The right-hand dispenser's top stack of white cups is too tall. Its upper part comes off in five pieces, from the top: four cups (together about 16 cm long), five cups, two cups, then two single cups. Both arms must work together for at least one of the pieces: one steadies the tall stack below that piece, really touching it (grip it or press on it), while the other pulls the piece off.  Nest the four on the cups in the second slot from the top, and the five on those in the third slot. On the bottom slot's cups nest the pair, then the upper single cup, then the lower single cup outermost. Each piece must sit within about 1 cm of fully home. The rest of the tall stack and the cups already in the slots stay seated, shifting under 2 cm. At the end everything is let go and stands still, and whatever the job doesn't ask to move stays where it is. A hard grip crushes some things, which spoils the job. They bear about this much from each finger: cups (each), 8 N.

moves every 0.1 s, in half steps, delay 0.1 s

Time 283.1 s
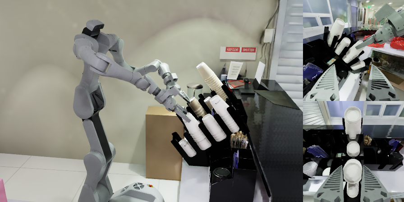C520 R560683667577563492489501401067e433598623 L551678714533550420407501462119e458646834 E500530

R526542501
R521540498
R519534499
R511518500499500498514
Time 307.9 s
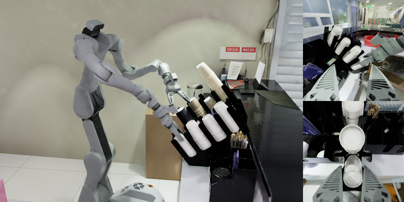C520 R550715668564576494489502401073e434610628 L551678714533550420407501462119e458646834 E500530

hold
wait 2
R485484501
R474464504
R468446501
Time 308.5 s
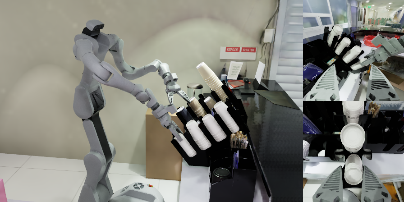C520 R548713669564577495489503401073e433609627 L551678714533550420407501462119e458646834 E500530

R463440499
R461432498
R463422497
R506418493497500497500
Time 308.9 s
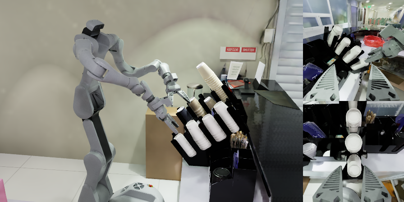C520 R540701670564577495489503401073e428603622 L551678714533550420407501462119e458646834 E500530

R547418488496500495500
R579420487495500493500
R593424486495500493500
R598428488497498493500
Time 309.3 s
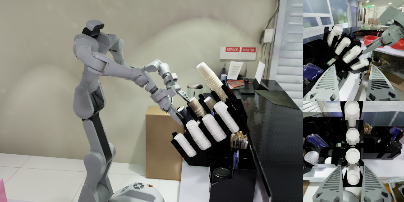C520 R550686668566575493487502401073e431597622 L551678714533550420407501462119e458646834 E500530

R598428488497498493500
R596428489498500494500
R597426490498500494500
R597426490495498493500
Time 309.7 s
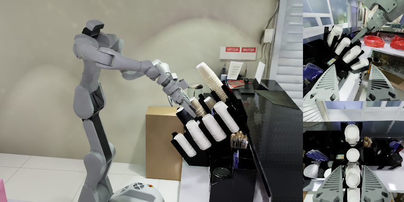C520 R570672666569572493487502401073e441592627 L551678714533550420407501462119e458646834 E500530

R597428490495498493500e553488542
R590432493498498494500e550492545
R578450491497500497500
R560462494
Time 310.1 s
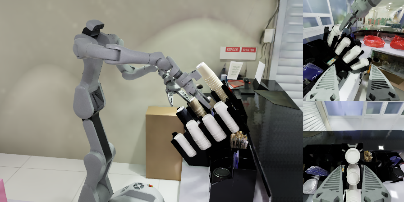C520 R589658663573568492487502401073e451588635 L551678714533550420407501462119e458646834 E500530

R547462499497498497500
R524476501
R509488501
R502494499
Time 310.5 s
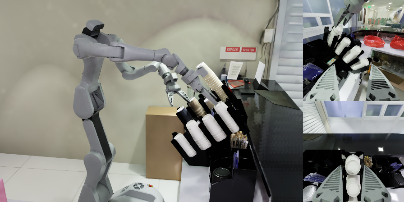C520 R596653663573567492488501401073e456587640 L551678714533550420407501462119e458646834 E500530

R500494500
R500494500
R502494499
hold
hold
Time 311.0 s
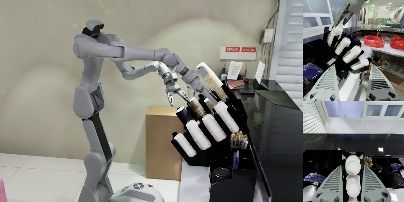C520 R596653663574567492488501401073e457587641 L551678714533550420407501462119e458646834 E500530

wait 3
R506508498
R512516498
R515524499
R513530499
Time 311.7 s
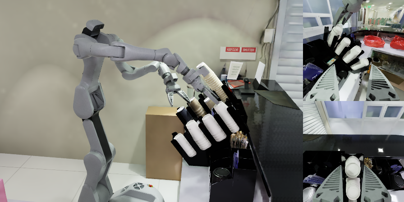C520 R599652662574566491488500401073e458587642 L551678714533550420407501462119e458646834 E500530

R513532499
R513532499
R511532500
R510534498
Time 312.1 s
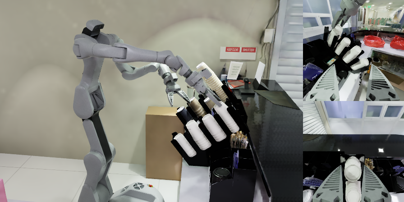C520 R603656662574566491488501401073e460589646 L551678714533550420407501462119e458646834 E500530

R510534498501500502495
R510534498501500502495
R504526500499500503495
R498518501
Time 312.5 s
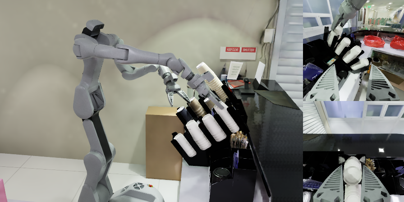C520 R606659661574566491488501401068e462591649 L551678714533550420407501462119e458646834 E500530

R494512502
R494512500
R496512500
R495512498
R496512500
R496510500
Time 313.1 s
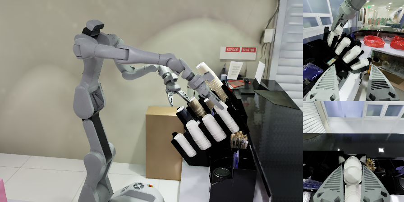C520 R606660662574567491488500401067e462592650 L551678714533550420407501462119e458646834 E500530

R496508500
R496506501
R498506501
R497504499
R497504499
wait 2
R496484501503500507500
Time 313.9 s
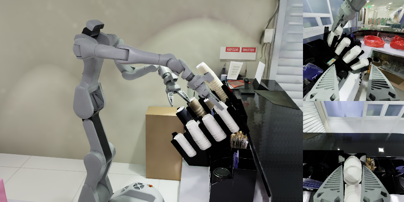C520 R605661662574567491488500401067e462592650 L551678714533550420407501462119e458646834 E500530

R494466500503500514500
R484446504501500508500
R478430511
R466426507
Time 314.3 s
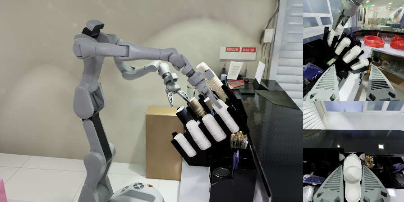C520 R601657662569572492488500401067e463587651 L551678714533550420407501462119e458646834 E500530

R460420503
R458416501
R458416501
R454418503e468478463
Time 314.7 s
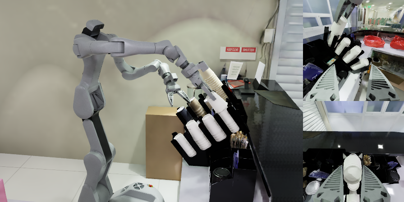C520 R592645663569572492488500401067e457581641 L551678714533550420407501462119e458646834 E500530

R452420504e469480465
R437468503
R427498507
R418532510
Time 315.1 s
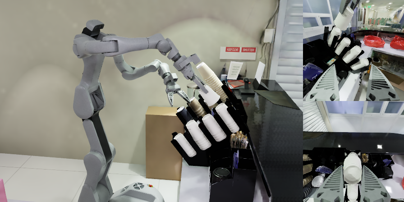C520 R580637665569572492488500401067e449579633 L551678714533550420407501462119e458646834 E500530

R410560511
R407576508
R404580507501502502500
R404580507e435528470
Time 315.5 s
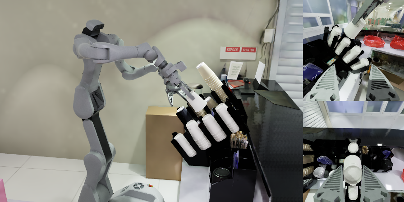C520 R561650668569572492489500401067e437586624 L551678714533550420407501462119e458646834 E500530

R407576508e433528472
R409566509
R407574510
R414574510
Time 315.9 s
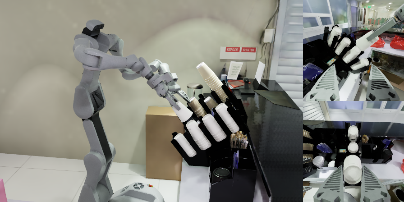C520 R541667670569572492489499401067e424593618 L551678714533550420407501462119e458646834 E500530

R422568509
R453562505
R479562502
R507556497
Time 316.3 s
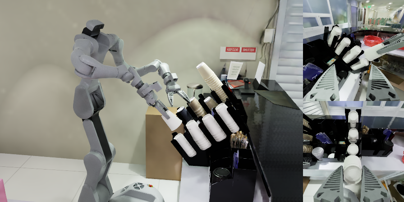C520 R528681671568572492488499401067e414600617 L551678714533550420407501462119e458646834 E500530

R526552496e527512509
R523526500e524504506
R520494501
R516484498
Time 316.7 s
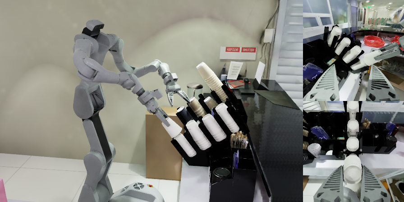C520 R529691671567574492488500401067e416603618 L551678714533550420407501462119e458646834 E500530

R516484496
R514484497
R510488498
R506492500
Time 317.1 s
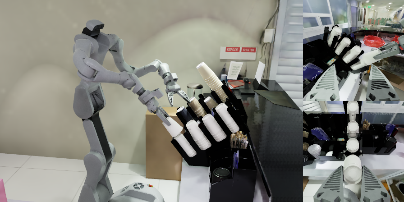C520 R530690671568573492488500401067e416603618 L551678714533550420407501462119e458646834 E500530

R504496500
hold
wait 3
R506506498500502511500
R514514497500502522500
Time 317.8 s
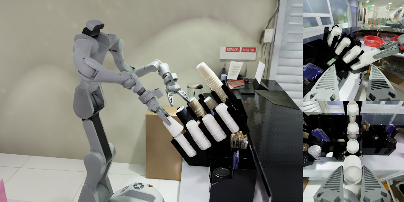C520 R531690671567573492487500401067e418603619 L551678714533550420407501462119e458646834 E500530

R518520497497500514500
R521524498
R513534501
R509540501e517502506
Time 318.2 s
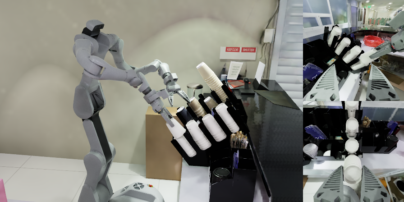C520 R536693670562578490486498401067e425602621 L551678714533550420407501462119e458646834 E500530

R509542501e518500508
R517532500
R521538498
R519550499500500500500
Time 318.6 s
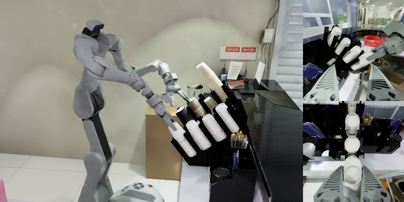C520 R540699669562578490486499401067e429603623 L551678714533550420407501462119e458646834 E500530

R517556500
R517558500500500500500
R515554499
R511550500500500500500
